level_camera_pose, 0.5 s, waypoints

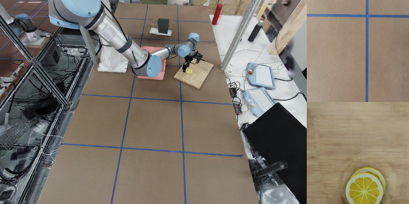R 293 963 1023, 0 100 0, -52 0 -86, 79. L 91 767 1949, 2 100 -4, -6 -3 -100, 87. Camera 1006, 1 82 57, 100 -1 0
R573741506500600500448500414079 L523692737502600496494497400087

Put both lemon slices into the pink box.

R580744502500600500448500414079
